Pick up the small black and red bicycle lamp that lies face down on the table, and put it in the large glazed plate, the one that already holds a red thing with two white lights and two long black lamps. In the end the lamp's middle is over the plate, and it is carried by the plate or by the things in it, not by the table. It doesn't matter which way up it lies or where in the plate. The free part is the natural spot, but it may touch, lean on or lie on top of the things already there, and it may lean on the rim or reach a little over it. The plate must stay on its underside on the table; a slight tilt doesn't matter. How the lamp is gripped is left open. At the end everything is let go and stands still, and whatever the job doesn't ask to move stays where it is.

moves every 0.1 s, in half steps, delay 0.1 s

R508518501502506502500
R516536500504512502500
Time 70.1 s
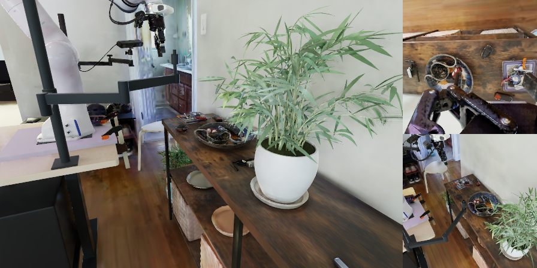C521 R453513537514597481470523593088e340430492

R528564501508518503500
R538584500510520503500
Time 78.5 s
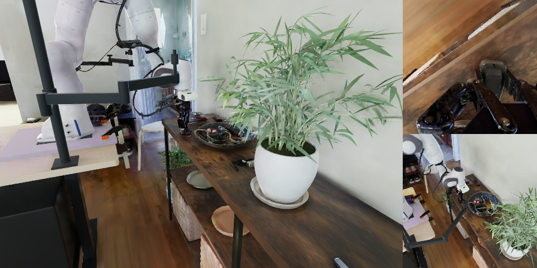C521 R479602522500600500521500598036e411446504

R548368479500510500490
R567356470500514500490
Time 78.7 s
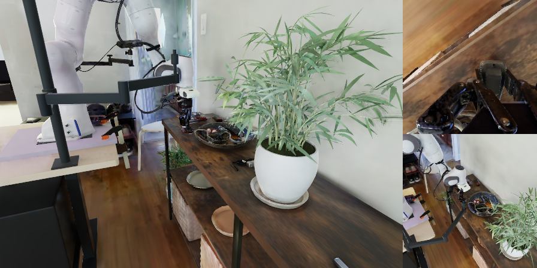C521 R482598521500600499522501598036e409445504

R577378467502514500490
R579406469504514500490
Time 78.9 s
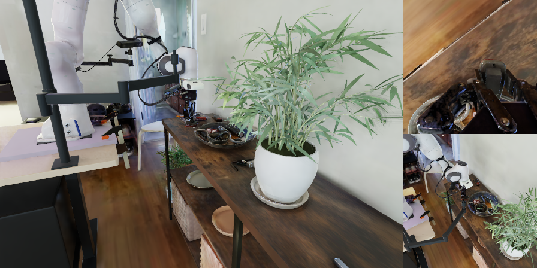C521 R487588519500600498524502597036e406442503

R578434475506512499490
R551460488506508501490
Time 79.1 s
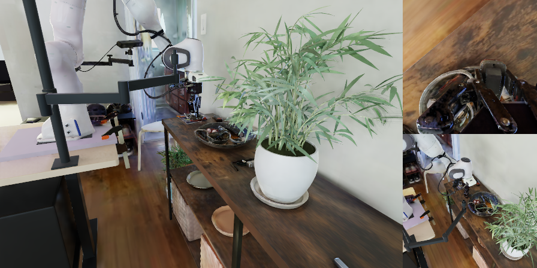C521 R494581515501600497527502596036e404441501

R557474492506508503490
R565482491506508503490
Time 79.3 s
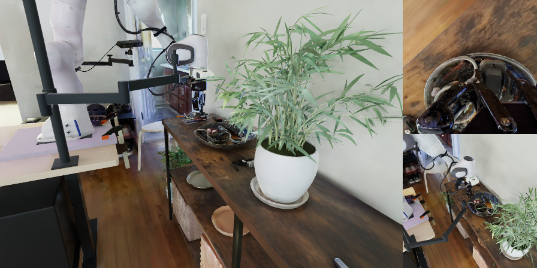C521 R498578513501600497529503596036e405441501

R581482487508510503490
R566486493508508501490
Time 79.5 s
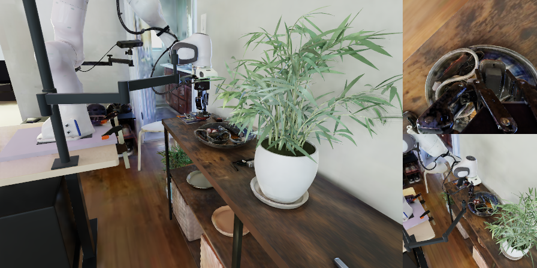C521 R503577511501600496530503595036e407443500

R569490490508508501490
R573494490508508503490
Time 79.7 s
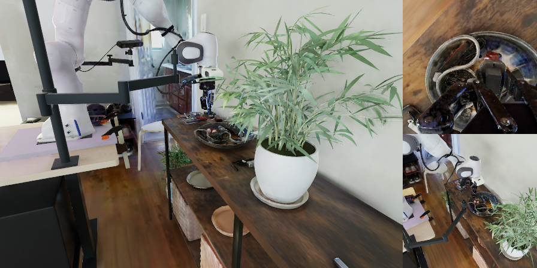C521 R508577509501600496532503595036e410445500

R585492486508508503490
R568492492508506503490
